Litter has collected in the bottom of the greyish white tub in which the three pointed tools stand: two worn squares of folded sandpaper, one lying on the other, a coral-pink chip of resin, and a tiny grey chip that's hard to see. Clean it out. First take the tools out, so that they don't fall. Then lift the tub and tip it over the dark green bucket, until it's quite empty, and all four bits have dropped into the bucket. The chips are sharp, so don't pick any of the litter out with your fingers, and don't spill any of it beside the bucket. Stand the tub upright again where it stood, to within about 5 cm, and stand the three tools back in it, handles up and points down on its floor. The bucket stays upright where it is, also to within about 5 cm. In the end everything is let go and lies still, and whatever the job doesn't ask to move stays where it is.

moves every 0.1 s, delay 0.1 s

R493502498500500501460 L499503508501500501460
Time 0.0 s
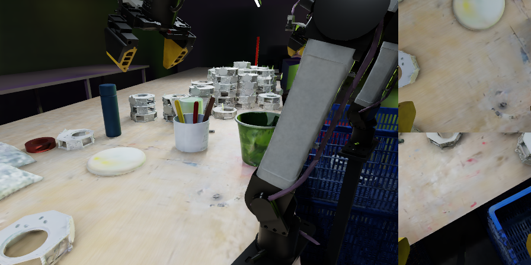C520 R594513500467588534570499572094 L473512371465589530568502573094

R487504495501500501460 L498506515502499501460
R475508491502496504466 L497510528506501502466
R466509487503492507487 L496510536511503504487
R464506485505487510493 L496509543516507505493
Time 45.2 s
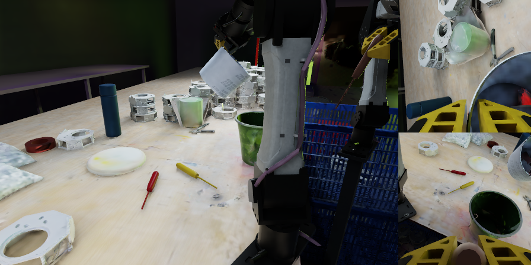C520 R589507391409542501492479597017 L520507449476563574564567464008

L532484494510516522493
L530482495512517522493
L528482495514517521493
L525482496515517521493
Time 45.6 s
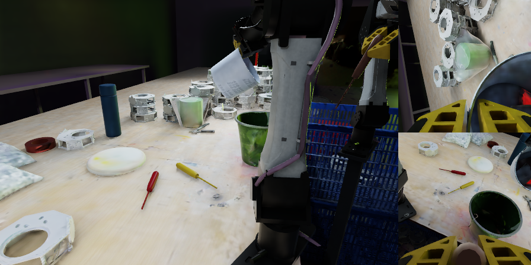C520 R589507391409542501492479597017 L533508447480555581542580456008

L524482496516517520493
L522482496518518519493
L522483495519518519493
L522484492520519518493
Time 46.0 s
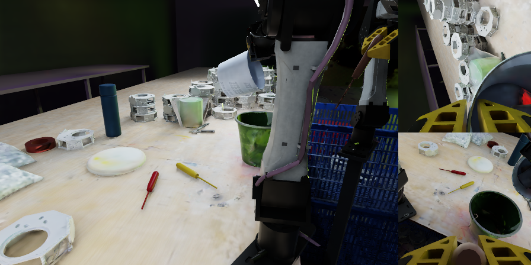C520 R589507391409542501492479597017 L541510446487542590514590459008

L525483491520520517493
L526483488521521516493
L526482486522522515493
L525482483523522514493
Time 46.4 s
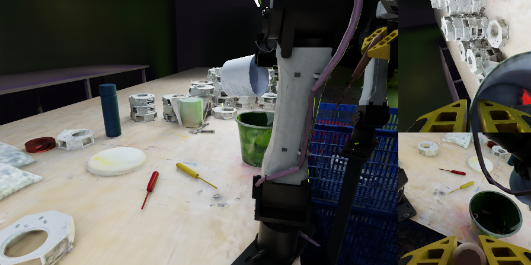C520 R589507391409542501492479597017 L547512443498531595495595469008

L525482480524522514493
L524481478525523513493
L524480475525523512493
L521479473526524511493
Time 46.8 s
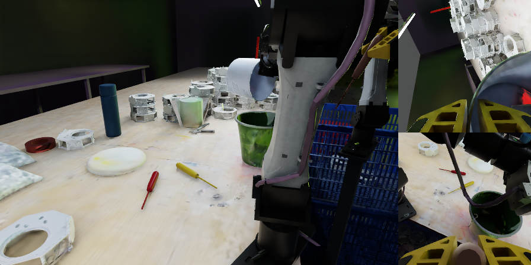C520 R589507391409542501492479597017 L555514437518516597476596488008

L520478471527524511493
L515479470527523510493
L514480468528523509493
L512481466529522508493
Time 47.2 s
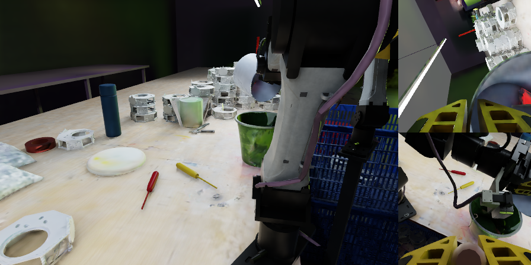C520 R589507391409542501492479597017 L559514431537501593468594512008

L511481463530522508493
L509481462533519508493
L508480462534515507493
L507481469528511505493
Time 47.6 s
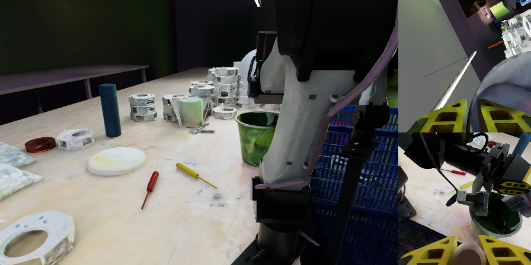C520 R589507391409542501492479597017 L561513422553483583467586539008

L504488478520507504493
L500493485514503503493
L497501490509501502493
L496507493505499501493
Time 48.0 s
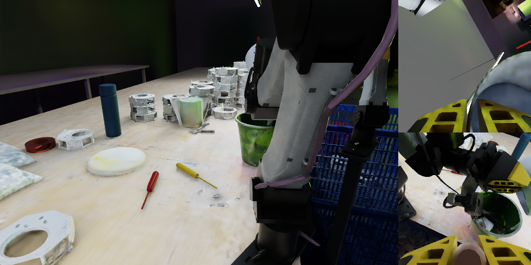C520 R589507391409542501492479597017 L562511418558473576468579553008

L496508494503499501493
L495507495503499501493
L495508496
L495509496
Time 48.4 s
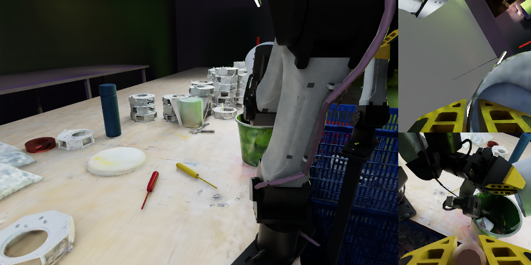C520 R589507391409542501492479597017 L561514418558471576467577554008

L496507495
L497503495
L497501496
L497502496
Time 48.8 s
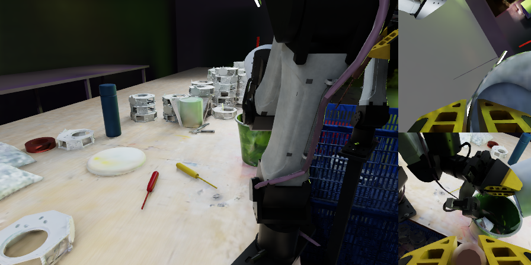C520 R589507391409542501492479597017 L561515418558471576467577555008

L497503497
L497504497
L498503497
L499501498
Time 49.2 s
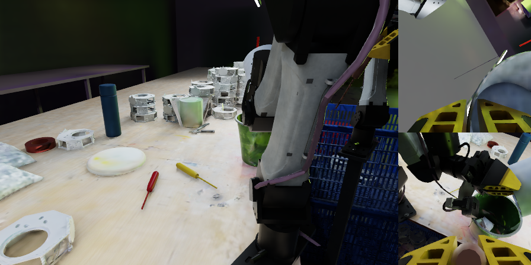C520 R589507391409542501492479597017 L561516417558471576467577555008

hold
L500498499
hold
hold
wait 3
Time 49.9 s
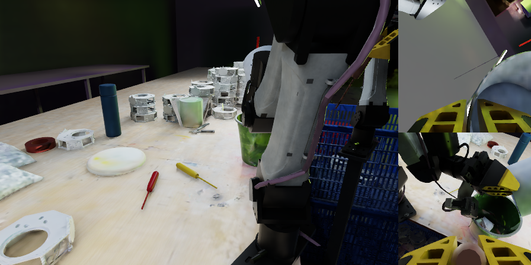C520 R589507391409542501492479597017 L561516417558471576467577555008

hold
hold
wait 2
L499502505493499499493
L499503510487498498493
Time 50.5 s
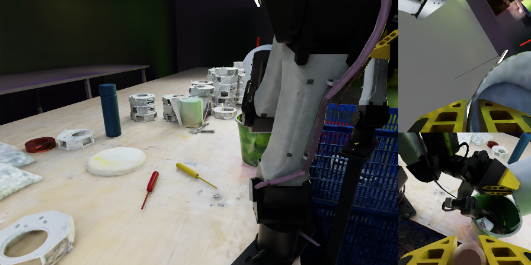C520 R589507391409542501492479597017 L561516417558471576467577555008

L497504516480496497493
L496504523475493496493
L493504527472489495493
L492507529470486494493
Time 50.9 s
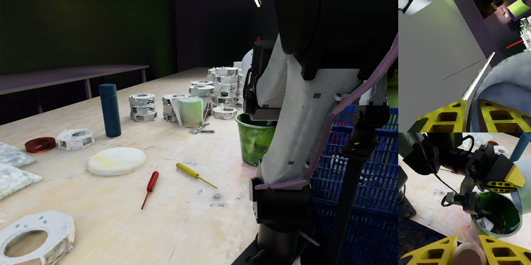C520 R589507391409542501492479597017 L560514419555480581466583544008

L489506529470482493493
L487503529472478492493
L485500528475476491493
L483496527477475490493
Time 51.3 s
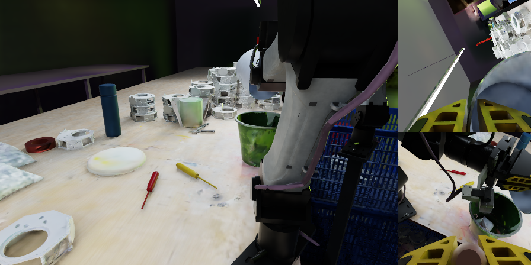C520 R589507391409542501492479597017 L558512427542498591466592518008

L481498526478474488493
L481502525478475487493
L481506522479476486493
L480507519480477486493
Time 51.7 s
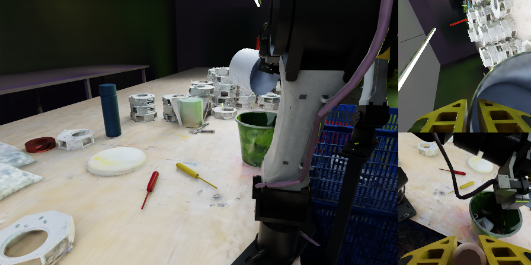C520 R589507391409542501492479597017 L554509434521512597473596494008

L480505517481478485493
L481503515482479485493
L481501513484480484493
L481502510484480483493
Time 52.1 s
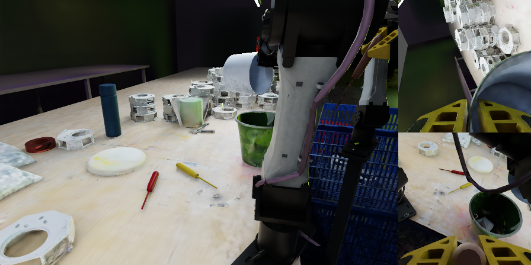C520 R589507391409542501492479597017 L548509440502528596491596473008

L480503508485480483493
L479503506485479482493
L477504504486479482493
L475504503487478481493
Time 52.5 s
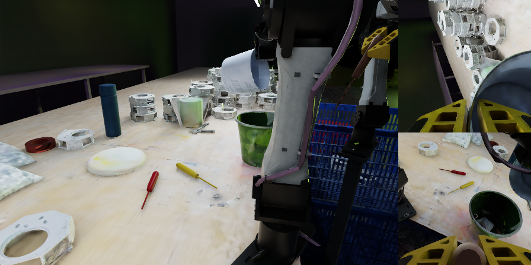C520 R589507391409542501492479597017 L543507443491540591511591461008

L473505502487479481493
L473506501488479480493
L471506501489479480493
L470507501490479479493
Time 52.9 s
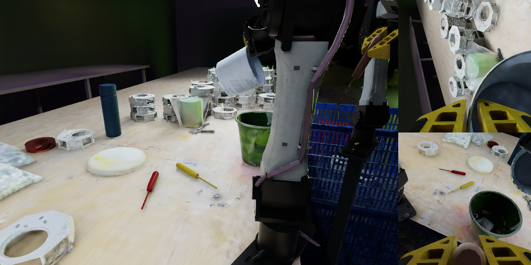C520 R589507391409542501492479597017 L536506444483549585532585457008

L468506502491480479493
L467506502492481478493
L466506503493482478493
L467507504494483477493
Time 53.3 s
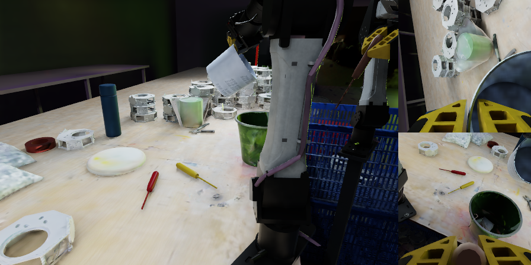C520 R589507391409542501492479597017 L523505446474559577557573463008

L467509506495483477493
L467511506496484477493
L466513507498484477493
L466515507499484477493
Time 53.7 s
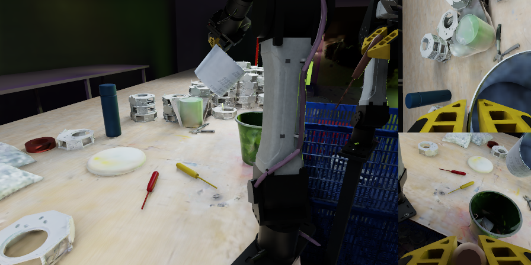C520 R589507391409542501492479597017 L510506448472565571576560474008

L467516507501484477493
L468518508502484477493
L470520509504484477493
L470521510505484478493
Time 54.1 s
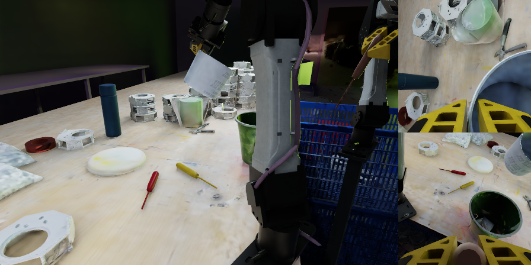C520 R589507391409542501492479597017 L497511448472570566589544490008

L471523511507484478493
L471526512509483479493
L474533512509484479493
L476536512510484479493
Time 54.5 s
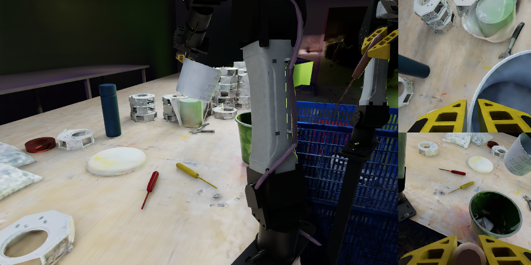C520 R589507391409542501492479597017 L487516449473570566595530507008

L479537513511485480493
L481537513512486482493
L485537512512488484493
L488535512513491486493
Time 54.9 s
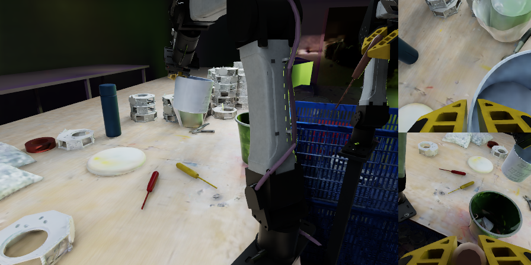C520 R589507391409542501492479597017 L480529449474571566596513524008

L491534512512493488493
L492532512511495491493
L494532512510497493493
L496536511508499495493
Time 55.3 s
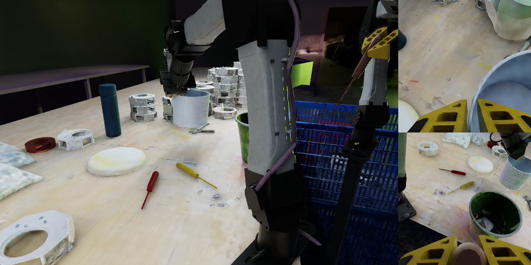C520 R589507391409542501492479597017 L478542449475569568595502532008

L497540510505500497493
L498541508503500498493
L499538505500500497493
L501535501498500496493
